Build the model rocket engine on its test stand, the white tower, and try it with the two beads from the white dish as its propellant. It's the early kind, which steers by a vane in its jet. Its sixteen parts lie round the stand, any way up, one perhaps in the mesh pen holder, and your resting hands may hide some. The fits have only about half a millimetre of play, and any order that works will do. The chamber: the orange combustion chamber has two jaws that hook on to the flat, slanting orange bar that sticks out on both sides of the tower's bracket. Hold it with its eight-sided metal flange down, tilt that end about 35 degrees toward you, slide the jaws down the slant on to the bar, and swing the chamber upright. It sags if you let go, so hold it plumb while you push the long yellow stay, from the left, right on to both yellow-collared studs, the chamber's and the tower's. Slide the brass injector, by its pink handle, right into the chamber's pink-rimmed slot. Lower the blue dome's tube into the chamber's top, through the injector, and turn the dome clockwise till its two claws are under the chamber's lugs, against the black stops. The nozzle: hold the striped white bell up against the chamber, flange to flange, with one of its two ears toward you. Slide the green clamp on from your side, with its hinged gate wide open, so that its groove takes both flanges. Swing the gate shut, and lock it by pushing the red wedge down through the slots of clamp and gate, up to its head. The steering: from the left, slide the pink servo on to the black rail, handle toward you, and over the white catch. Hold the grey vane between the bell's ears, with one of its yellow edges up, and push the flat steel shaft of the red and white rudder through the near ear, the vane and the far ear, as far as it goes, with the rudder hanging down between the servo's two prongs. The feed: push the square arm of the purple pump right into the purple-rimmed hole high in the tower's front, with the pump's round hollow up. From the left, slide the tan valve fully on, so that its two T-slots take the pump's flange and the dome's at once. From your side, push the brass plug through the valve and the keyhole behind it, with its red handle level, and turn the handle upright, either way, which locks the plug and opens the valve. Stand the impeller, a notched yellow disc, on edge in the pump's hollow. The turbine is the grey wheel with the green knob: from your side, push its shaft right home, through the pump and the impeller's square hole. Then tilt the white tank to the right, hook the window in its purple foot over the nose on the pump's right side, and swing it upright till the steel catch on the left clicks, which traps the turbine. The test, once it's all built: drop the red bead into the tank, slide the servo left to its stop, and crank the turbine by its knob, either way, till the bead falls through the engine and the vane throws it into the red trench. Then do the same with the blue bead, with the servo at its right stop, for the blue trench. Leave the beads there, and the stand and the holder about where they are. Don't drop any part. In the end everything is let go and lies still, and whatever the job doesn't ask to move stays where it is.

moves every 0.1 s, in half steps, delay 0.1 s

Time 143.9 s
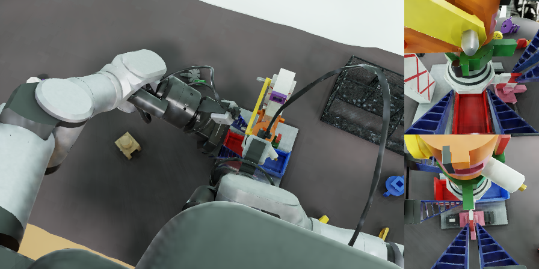C571 R520706293518586547592502460014e568640239 L524711311582545466462499408058e440630294

R463468483503526522508 L435464504501478504483
R450478484502540532508 L420460495501468504483
R463482483503550536505e490516486 L394464482499464504491
R477482481504556538500e501514479 L390466474499462502500
R501484479503554536500 L382478474499460502500
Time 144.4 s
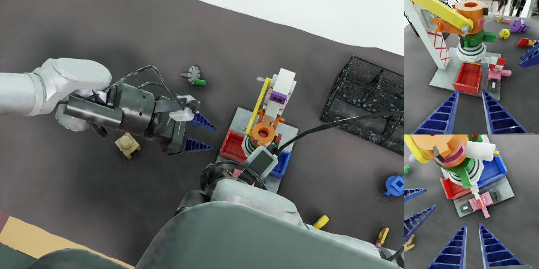C571 R512700288512589544570524432022e566643236 L502703313586550490489500401041e408616293

R515486480503556536500 L382482474500460500500
R534488481503560534500 L379490477500458500500
R545490480503560534500e536516437 L377494478498456500500
R559494481504560532500e544510429 L377502480500454498500e430494371
R565496481504558532500 L380508481501454498500e447504365
